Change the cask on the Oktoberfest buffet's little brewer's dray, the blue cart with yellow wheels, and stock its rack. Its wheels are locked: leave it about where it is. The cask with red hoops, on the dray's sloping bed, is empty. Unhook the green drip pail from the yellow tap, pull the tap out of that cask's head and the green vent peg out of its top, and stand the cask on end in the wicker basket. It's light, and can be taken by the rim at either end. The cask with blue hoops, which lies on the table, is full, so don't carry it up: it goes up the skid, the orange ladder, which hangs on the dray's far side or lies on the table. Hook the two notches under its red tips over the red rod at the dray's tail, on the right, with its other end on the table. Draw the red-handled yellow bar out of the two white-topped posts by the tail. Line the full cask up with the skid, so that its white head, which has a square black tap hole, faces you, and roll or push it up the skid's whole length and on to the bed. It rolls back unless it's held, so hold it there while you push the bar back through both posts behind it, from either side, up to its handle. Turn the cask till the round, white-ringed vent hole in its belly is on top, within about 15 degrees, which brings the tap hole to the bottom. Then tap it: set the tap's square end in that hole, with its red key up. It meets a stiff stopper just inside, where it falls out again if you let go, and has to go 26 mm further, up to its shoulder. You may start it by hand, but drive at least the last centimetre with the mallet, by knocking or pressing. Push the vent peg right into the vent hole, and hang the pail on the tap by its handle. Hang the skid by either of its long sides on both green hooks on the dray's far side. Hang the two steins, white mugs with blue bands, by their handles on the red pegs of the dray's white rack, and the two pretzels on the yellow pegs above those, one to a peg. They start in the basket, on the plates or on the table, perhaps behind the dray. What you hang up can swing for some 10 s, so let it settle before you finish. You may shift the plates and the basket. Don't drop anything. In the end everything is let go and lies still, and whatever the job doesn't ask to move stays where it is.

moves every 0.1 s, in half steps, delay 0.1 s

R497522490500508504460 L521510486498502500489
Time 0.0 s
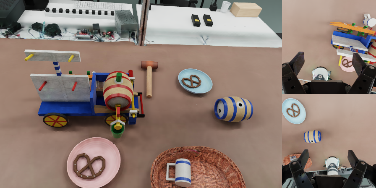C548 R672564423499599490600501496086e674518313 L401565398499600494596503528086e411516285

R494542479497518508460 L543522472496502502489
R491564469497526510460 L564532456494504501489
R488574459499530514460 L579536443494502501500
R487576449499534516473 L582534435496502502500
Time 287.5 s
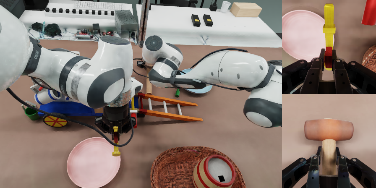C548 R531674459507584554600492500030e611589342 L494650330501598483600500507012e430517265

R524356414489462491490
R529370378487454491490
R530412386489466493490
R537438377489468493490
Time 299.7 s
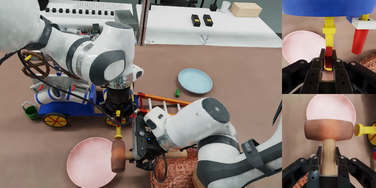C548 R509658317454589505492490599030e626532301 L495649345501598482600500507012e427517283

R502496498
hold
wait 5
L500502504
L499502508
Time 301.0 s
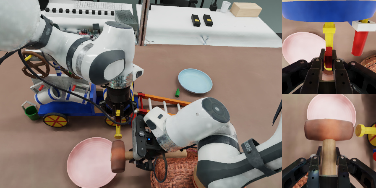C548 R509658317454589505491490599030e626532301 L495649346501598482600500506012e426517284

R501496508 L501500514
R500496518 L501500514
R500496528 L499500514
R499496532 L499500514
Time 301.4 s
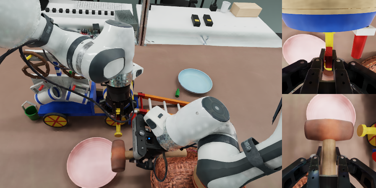C548 R509658319454589505491490599030e626532302 L495650348501598482600500506012e426518286

R497496534 L499500516
R495496530 L499500516
R496498520 L499500514
R497500516 L497500516
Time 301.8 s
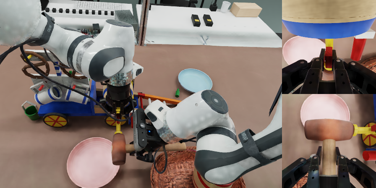C548 R509657325453588505491489599030e627532304 L495650349501598482600501507012e425518288

R497502512 L496500518
R497502510 L497500516
R497502514498502500490 L496498518
R494502518 L496498520
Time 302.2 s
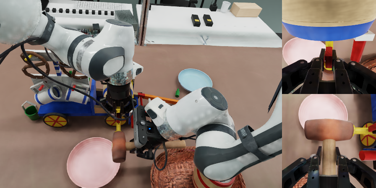C548 R509657326453588505491489599030e627532305 L495650350501598482600500507012e425518290

R494502522500504500490 L496498518
R494502526 L497498514
R494502522 L495498512
R494502520 L495498510
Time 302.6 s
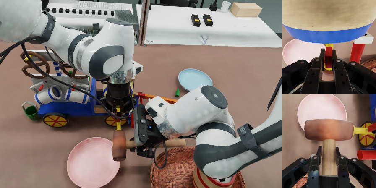C548 R509657327453588505491489599030e627532306 L495650351501598482600500507012e425518291

R492502517 L495498508
R492502517 L495498508
R492502517 L495498508
R492502517 L495498508
R492502517 L495498508
R493502515 L495498506
R493502513 L496498504
R495502512
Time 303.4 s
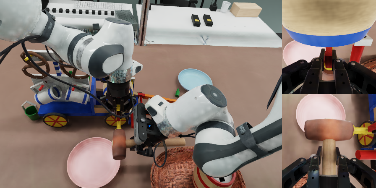C548 R509657328453588506491489599030e627532306 L495650352501598482600500507012e424519291

R495502508
R495502508 L498498498
R495502508 L498498496
R495502508 L498498496
R495502508 L498498496
R495502508 L498498496
R495502508 L498498496
R495502508 L498498496
R495504508 L498498496
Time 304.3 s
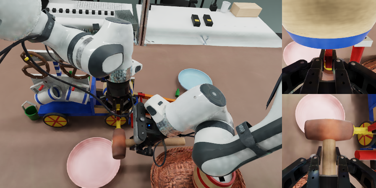C548 R509656328453588506492489599030e627532306 L494650353501598482600500507012e424519292

R495504508 L498498496
R497504508 L498498496
R497504508 L498498496
R497504508 L498498496
R497504508 L498498496
R497504508 L498498496
R497504508 L498500498500500500522
R497504508 L500500500500500500522
R497504508 L500500500500500500522
R497504506 L502500502500500500513
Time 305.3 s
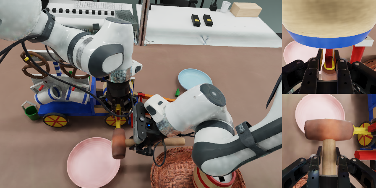C548 R508656329453588506492489599030e627532306 L494650352501598481600500507034e424519291

R499504512 L499482506
R501502514 L499466510
R502500518500502500490 L493450513
R502500520 L489438513
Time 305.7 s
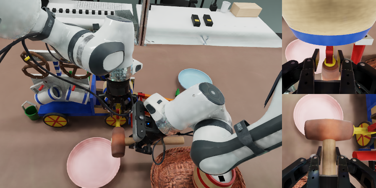C548 R508656330453588506492489599030e626533307 L494647353500598481600502507034e425518289

R502498522 L471436511
R504498522500502500490 L455438510
R504498522 L443444509
R504498518 L439452509
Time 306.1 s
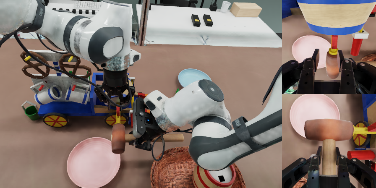C548 R508656333453588507493488599030e627533308 L490637354500598480600501506034e426517280

R502496518 L447468507
R502496522500504502490 L453478504
R502494524 L462488503
R502494528 L466492501
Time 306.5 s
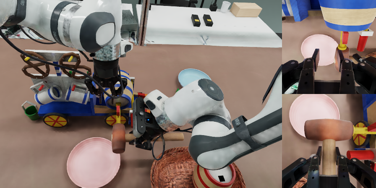C548 R508656333453588507492488599030e627533308 L482631355499598482600502506034e428516271

R501494530 L470494501
R501494530 L478500500
R503492536 L486504501
R502492540500506502490 L490508499
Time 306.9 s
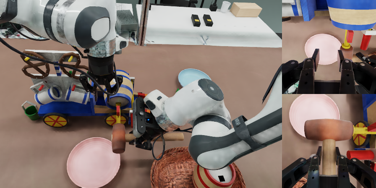C548 R508656333453588507492488599030e627533308 L480629355499598482600502506034e428516269

R502492542500506502490 L492510499
R502490548502506504490 L494512499
R501490552502508504490 L494512501
R501488554502508504490 L494510501
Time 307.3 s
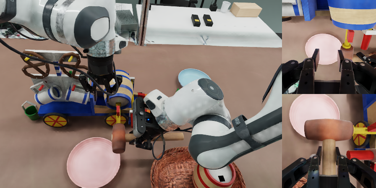C548 R508656333453588506492488599030e627533308 L480629355499598482600502506034e428516269

R501488554502508504490 L494510501
R501490554502508504490 L494510501
R501488554502508504490 L494510501
R501488552502508504490 L494510501
R501488552502508504490 L494510503
R502488550502506504490 L496508504
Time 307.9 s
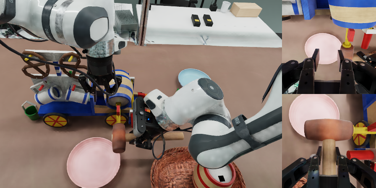C548 R508656334453588507492488599030e627533308 L479630354501598480600501507034e428516268

R502488550502506504490 L500506504
R500488548502506504490 L504504504
R500488548502508504490 L504502504
R500488548502508504490 L504502504
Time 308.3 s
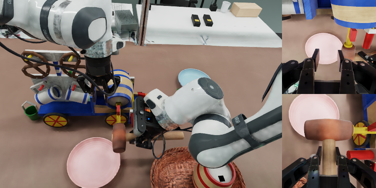C548 R509656334453588506492489599030e627533309 L479630354501598481600501507034e428516268

R500488548502508504490 L504502504
R500488548502508504490 L504504504
R500488548502508504490 L504504504
R500488548502508504490 L504504504
R500488548502508504490 L504504504
R500488548502508504490 L504502502
R500488548502508504490 L504502502
R500488548502508504490 L504502502
R500488548502506504490 L504502502
R500488548502506504490 L504504502
R500488548502506504490 L502504502
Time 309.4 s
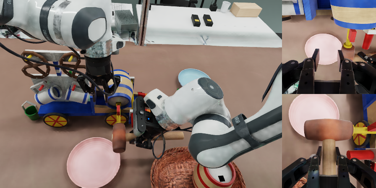C548 R509656334453588506492489599030e627533309 L479630355501598481600500507034e428516268

R500488548502508504490
R500488548502508504490
R500488548502508504490
R500488548502508504490
R502490526502506504490 L489480493502508498494
R504494504502504502490 L478460482504516496494
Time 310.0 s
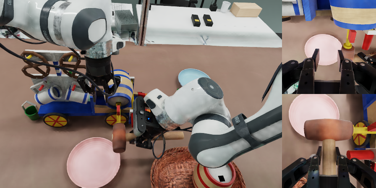C548 R509656334453588506492489599030e627533309 L479630355501598482600500506034e429516266

R505494488500502502490 L460438472506524497494
R508494473 L447422461506526497500
R512494461500500500490 L446416455508528497500
R530480458 L438422454508530497500
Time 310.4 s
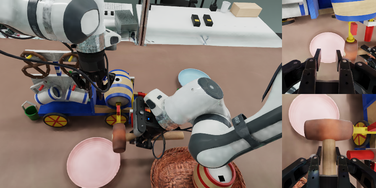C548 R509656334453588507492488599030e627532308 L473621352502599484600497493028e429518256

R548466460 L430434456508532497500
R562456461 L429448460507532495500
R577442467498502500490 L421464465505532494500
R587434470496504500490 L414474468503532494500
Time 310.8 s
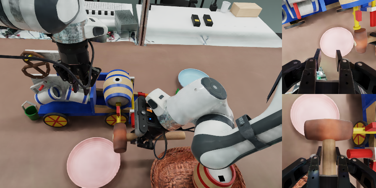C548 R511653333452588507492488599030e630530307 L463612348502599490597495476028e428521242

R589436470496504500490 L414482472503532494500
R582426477494512499490 L408492478502532496500
R574418484492518497490 L403498479502534498500
R565410490490526497490 L399502481502534500500
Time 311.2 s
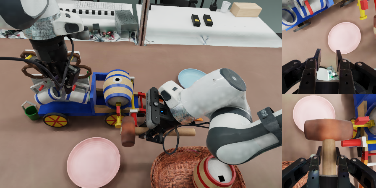C548 R518641335451587509501490600030e641524304 L449610346506600492590492458028e425524234

R560410501488530499490 L397506485502534500500
R557414509490532499490 L397510489504534500500
R555424511490530499490 L400514493504534500500
R552442523490532497490 L400518499506534501500
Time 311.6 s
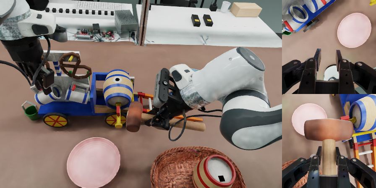C548 R521629341452587511516496599030e648520302 L436611346507600494583491445028e423525231

R547456536490532497490 L401522503506534501500
R542468546492532497490 L403524507504534498500
R533480559492530497490 L405528512504532498500
R526488567492530495490 L406530516504532500500
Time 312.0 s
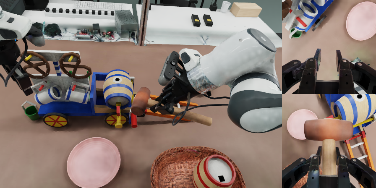C548 R526623351453587515532501595030e653519302 L423613347510599497572491431028e420525230

R520494572492530495490 L404534520504532500500
R512498547496522496490 L428530516500524502500
R504508549496520496490 L428536520498524502500
R499518552496522496490 L425540525498526502500
